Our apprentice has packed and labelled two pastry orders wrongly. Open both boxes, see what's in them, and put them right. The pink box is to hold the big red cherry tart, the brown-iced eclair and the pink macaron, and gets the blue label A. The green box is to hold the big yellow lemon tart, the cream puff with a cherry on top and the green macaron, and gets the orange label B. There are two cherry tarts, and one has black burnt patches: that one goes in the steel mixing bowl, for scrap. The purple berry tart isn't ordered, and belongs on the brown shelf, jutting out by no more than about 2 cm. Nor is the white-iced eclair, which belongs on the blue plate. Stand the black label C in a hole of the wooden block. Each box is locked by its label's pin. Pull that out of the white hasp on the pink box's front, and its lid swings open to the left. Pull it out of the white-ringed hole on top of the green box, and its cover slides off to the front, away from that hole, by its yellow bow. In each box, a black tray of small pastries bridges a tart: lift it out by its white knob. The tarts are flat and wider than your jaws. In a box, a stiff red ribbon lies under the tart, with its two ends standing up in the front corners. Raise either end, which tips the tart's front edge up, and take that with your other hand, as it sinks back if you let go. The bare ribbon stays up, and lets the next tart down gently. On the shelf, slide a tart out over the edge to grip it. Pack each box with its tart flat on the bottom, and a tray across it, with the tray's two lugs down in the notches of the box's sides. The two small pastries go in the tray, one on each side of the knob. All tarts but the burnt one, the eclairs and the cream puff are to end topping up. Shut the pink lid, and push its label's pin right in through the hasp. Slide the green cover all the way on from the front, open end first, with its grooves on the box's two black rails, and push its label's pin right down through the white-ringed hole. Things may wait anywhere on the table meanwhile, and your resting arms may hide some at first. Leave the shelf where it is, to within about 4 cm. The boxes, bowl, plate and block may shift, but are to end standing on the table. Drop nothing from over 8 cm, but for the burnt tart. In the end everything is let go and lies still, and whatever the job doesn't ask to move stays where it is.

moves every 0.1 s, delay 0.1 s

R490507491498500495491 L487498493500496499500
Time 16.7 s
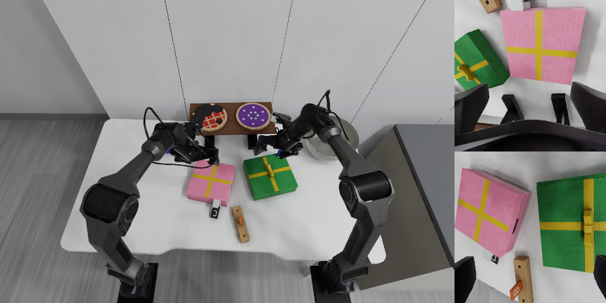C558 R545698370454589502588545514100 L490702365534593513408529527100

R481513482496499491491 L474496486500492498500
R474518475494499487495 L465493482501489496500
R482514482496500490500 L476491489502492496500
R482514483497501490490 L476492490504491497500
R479515481498501490490 L472495488504490497500
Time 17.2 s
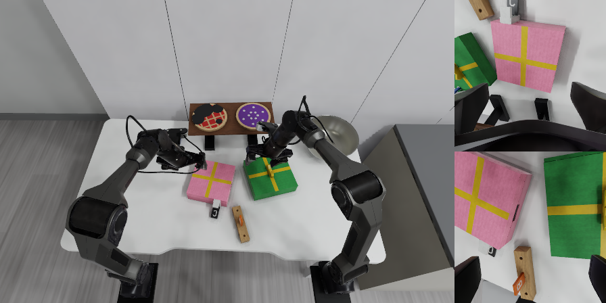C558 R536703361468595495594533513084 L477701358533593516406531515100

R474518477498501488495 L466496485504488497500
R479514483499501491500 L474496490504491498500
R479513485502501492490 L474495490505490499500
R476512485503501492490 L470495489506489499500
R471514482504502490495 L465496486507486499500
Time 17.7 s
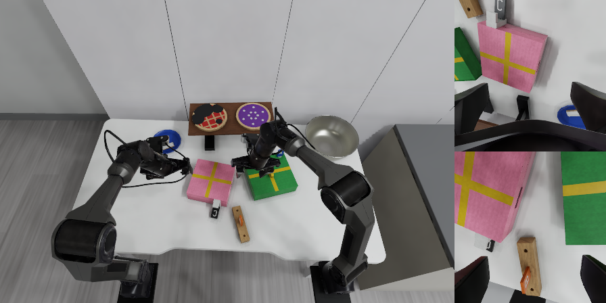C558 R527708353480598494597521513072 L465701352531592523405532503100

R477511486503502493500 L475496491506490500500
R477511487505502494489 L476496491507490500500
R475512487506503494489 L473495490508489501500
R471515483507504493495 L468496488508487502500
R476511487506503495500 L477496492507490501500
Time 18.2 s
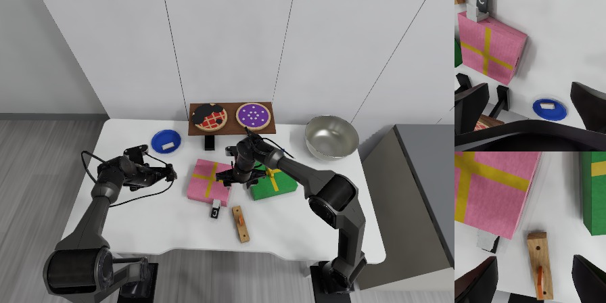C558 R516716343494600499599507510062 L451701346524590535406530487100

R476512487507504496489 L477496492507491503500
R474513487508505496489 L474496491508490504500
R470517485509507496494 L469496489509488505500
R475513487507505497500 L475497492507491505500
R476515489507508498493 L475497492507490505500
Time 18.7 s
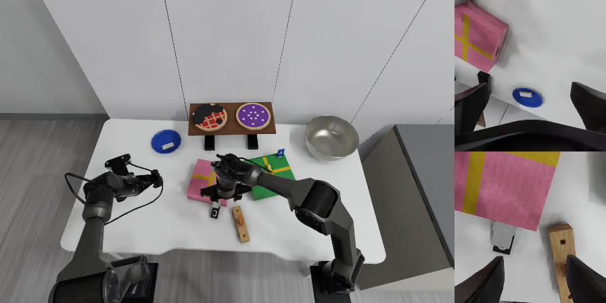C558 R507722335501600506600498505051 L442700342515588544407528476100

R475518488508511499494 L472497490508488506500
R476520490509513499500 L471496489509488506500
R478521491508515500500 L469496488509487508500
R482519495507516501500 L469496489509487508500
R485516498506516501500 L472496490509487508500
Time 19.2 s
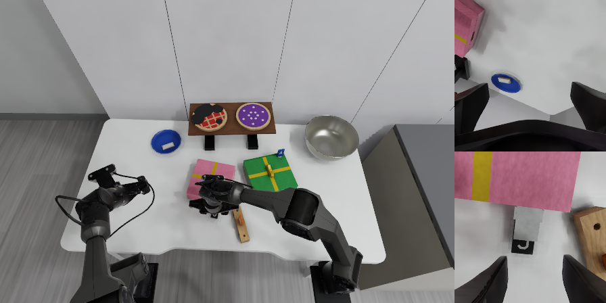C558 R499733330508599515599494485045 L430700336498584554411523461100

R490509500504510501500 L475496491508489507500
R494503501502505501500 L479495493507491506500
R496499501 L483495495505493506500
R497498501 L487495497505494504500
R497499501 L489495497505495504500
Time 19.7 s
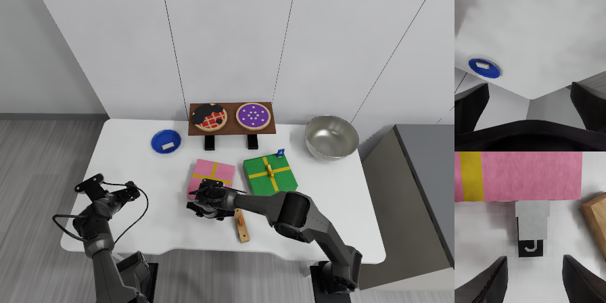C558 R498735329510598516597494478045 L423700333487580558414520454100

R498499500500500501500 L489496497504495504500
R498499500 L490496498504495503500
L492496499504496503500
L494498500503497502500
L496500501501498501500
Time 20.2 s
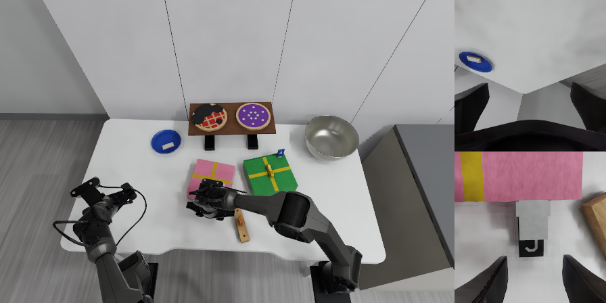C558 R498735329509598516597494478045 L420700331482579559416519449100

L497499502
L497498502
L498497502
L498496503
L498496503
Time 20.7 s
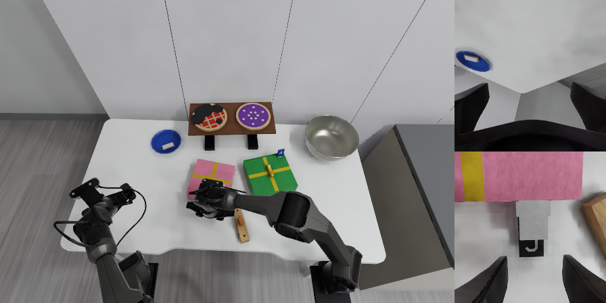C558 R498735329509598516597495478045 L420700331481579559417519448100

L498497503
L498496503
L499496503
L499497502
L498496503
L498496503
L498496503
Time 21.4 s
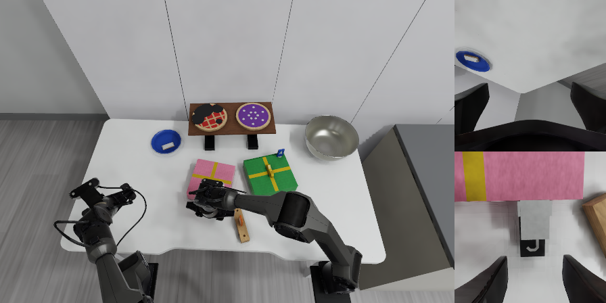C558 R497735329508598516597495478045 L420700331481579559417519448100

L498496503
R501508503500499502500 L498496502
R502515506500499504500 L498496503
R503516505500499504500 L498496503
R505516506 L498496503
R505514506 L498496503
R504511505501500499500 L498496503
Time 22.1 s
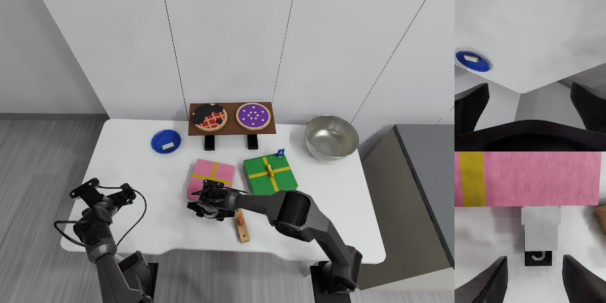C558 R497739331503599517598501478045 L420700331481579559417519448100

R505512503 L498496502
R506512502 L498496503
R506513502 L498497502
R505511500500500498500 L498497502
R503508497499500499500 L499497502
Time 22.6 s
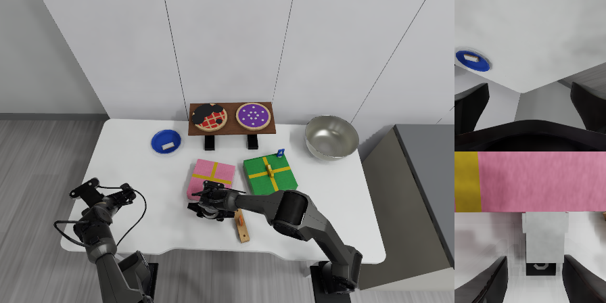C558 R497743331503599517598501479045 L420700331481579559417518448100

R503505497 L499497502
R504504497 L499497502
R504504497 L499497502
R504504498499500498460 L499497502
R504504498499500498460 L499497502
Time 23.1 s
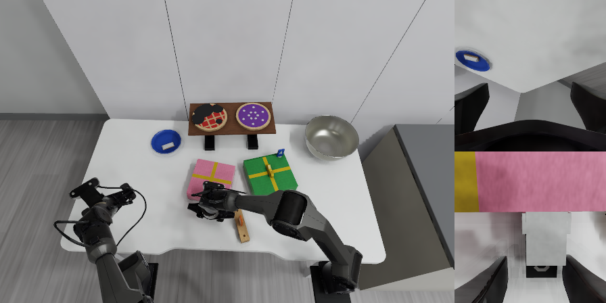C558 R497743331503599516598501479028 L420700331481579559417518448100

R504504498499500498471 L499497502
R504503499500500499475 L499497502
R504503499500500499475 L500498501
R504503499499500499475
R504503499
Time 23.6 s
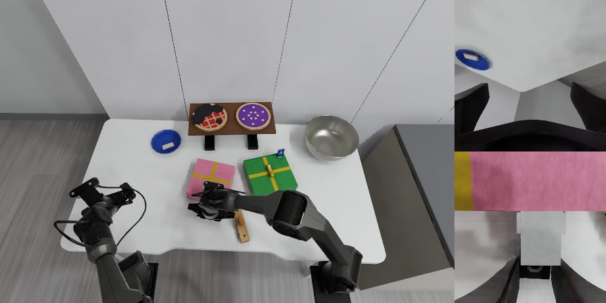C558 R497743331503599516598501478026 L419700331480578559417519448100

R504503499
R503503498
R503503498
R503503498
R503503499
R503503499
R503503498
R503503498
R503503498
R503503499
R503503499
R503503499
R503501494501500499490
R504499490501499498490
R503500487
R501500485
R501499489
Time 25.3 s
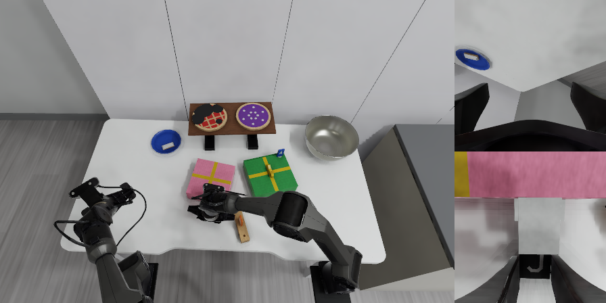C558 R496744327503599516598501479025 L419700331480578559417519448100

R501499491
R501499492
R500498491
R500497492
R499497494
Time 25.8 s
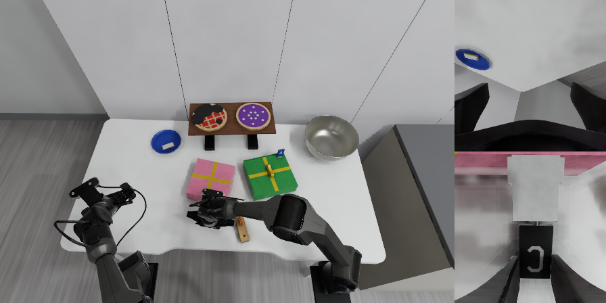C558 R496745323504599516598500479025 L419700331480578559417519448100

R498498497501500500490
R497499498500501501490
R498499500
R498499500
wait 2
R517481498497504499490
R535464495494508499490
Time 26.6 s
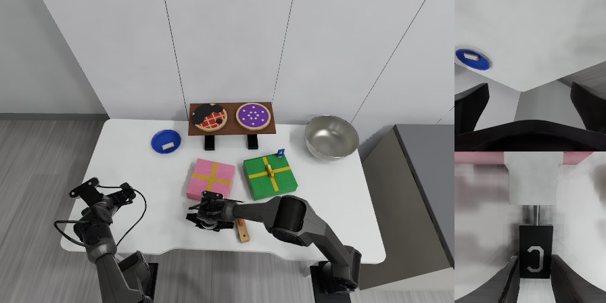C558 R497744322504599515598499478025 L419700331480578559417519448100

R547450496496503498490
R553444500499497497490
R551456500500495497490
R548468499500497497490
R545476499499499497490
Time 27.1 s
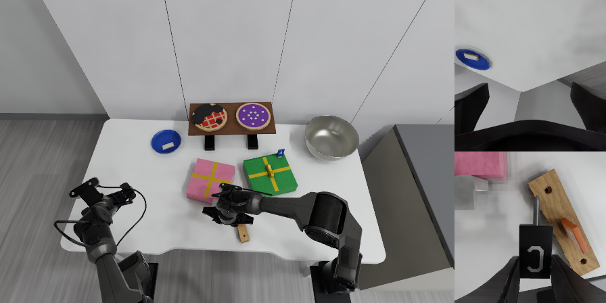C558 R515726321505599511597498477025 L419700331480578559417519448100

R534483500
R535488502498504499490
R539492502497508501490
R544494503496511501490
R543497503497514502490
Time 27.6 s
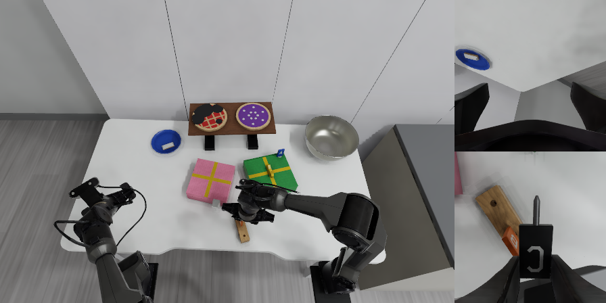C558 R532722321508599507595495470025 L419700331480578559417519448100

R542500503497517502490
R534501503497515501490
R534502503498517501490
R536503503498519502490
R532503503499517502490
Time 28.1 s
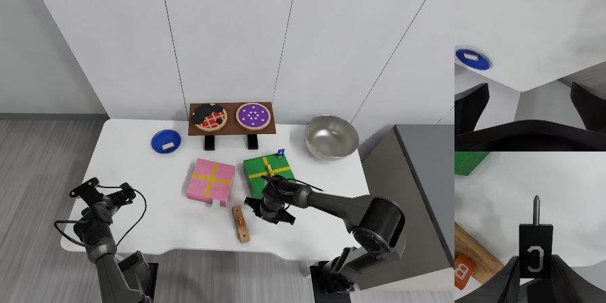C558 R549723321508600500585493447025 L419700331480578559417519448100

R533505503499518502490
R535506504499520502490
R527504503500516501490
R528505503500517501490
R532507503501520501490
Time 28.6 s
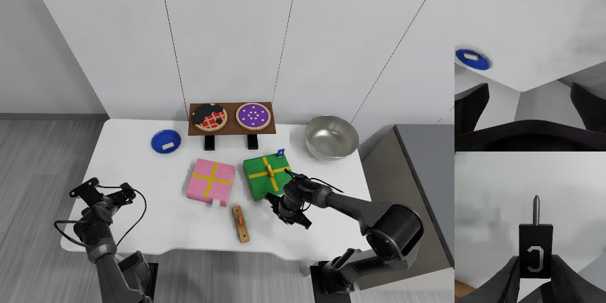C558 R560725322507600496572492431025 L419700331480578559417519448100

R540509504502522500490
R542510504502523499490
R528506504502516499490
R528507504503516499490
R533508505504518499490
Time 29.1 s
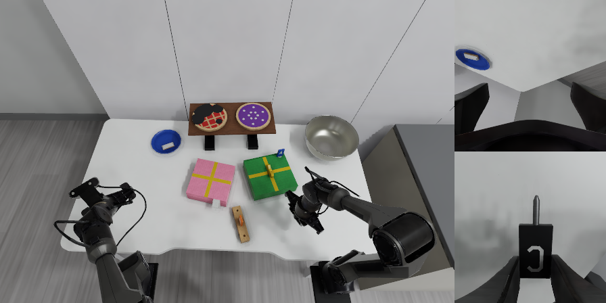C558 R574729322506600495549492413025 L419700331480578559417519448100

R539511504505522499490
R541511504505523498490
R541514502504523498490
R540515501504522498490
R527511501503514498490
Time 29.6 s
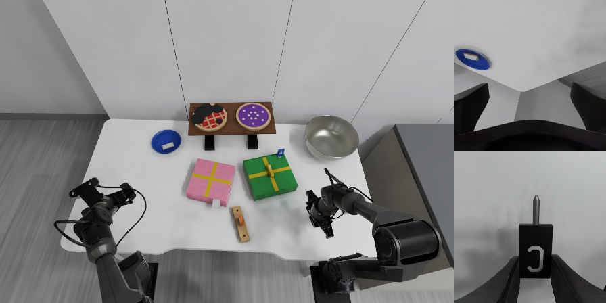C558 R589735323506600497517496402025 L419700331480578559417519448100

R521514501502511498490
R518518501502510499490
R517518501502509499490
R511517501501505499490
R507516501
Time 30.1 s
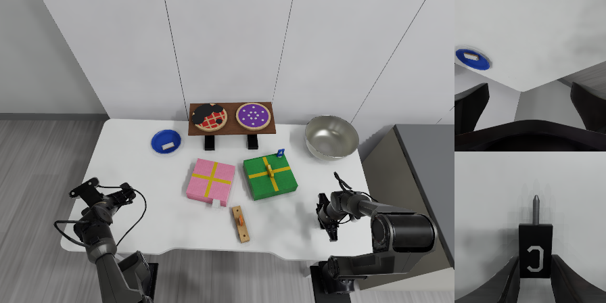C558 R596742323507600499502499400025 L419700331480578559417519448100

R504513500
R503511500
R502510499
R502510499
R502507499
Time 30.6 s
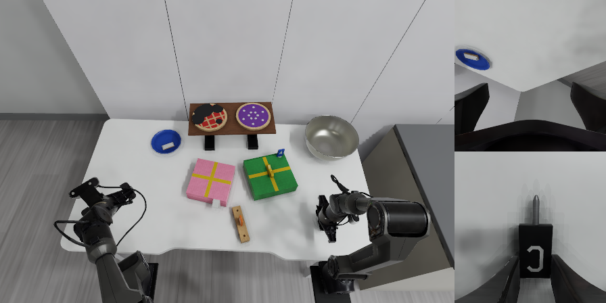C558 R596746323507600499502499400025 L419700331480578559417519448100

R501503502501500500490
R499500504
R499500504
R500500503501500500518
R500500503501500500518
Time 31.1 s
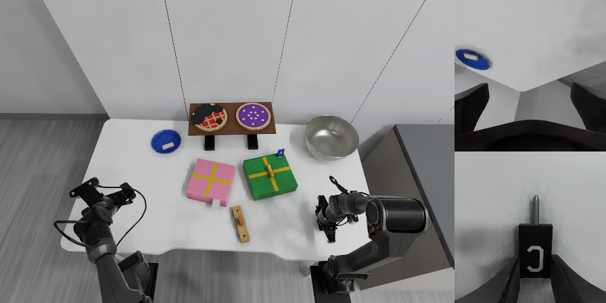C558 R596746324507600500502500400034 L419700331480578559417519448100

R500500502500500500514
hold
hold
R501500502
R501500502
R500500502
R500500502
R500500502
R500500502
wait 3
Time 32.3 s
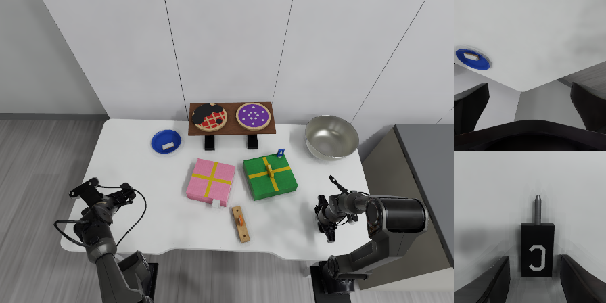C558 R596746324507600500502500400042 L419700331480578559417519448100

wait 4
R500484500501498500500
R500468500502496500500
R496467508506489500500
R492476514509484500500
R490486516511480499500
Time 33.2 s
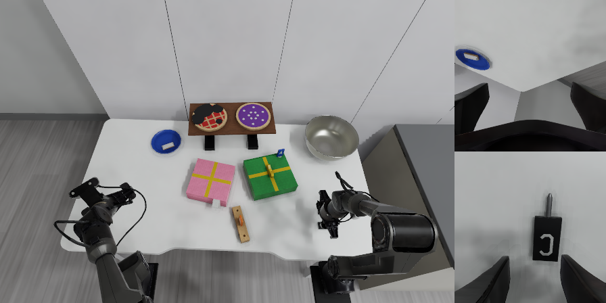C558 R595738327506600507510506401042 L419700331480578559417519448100

R489490515511479499500
R489490519513479498500
R488490520513479498500
R489489522514478497500
R489488525514477496500
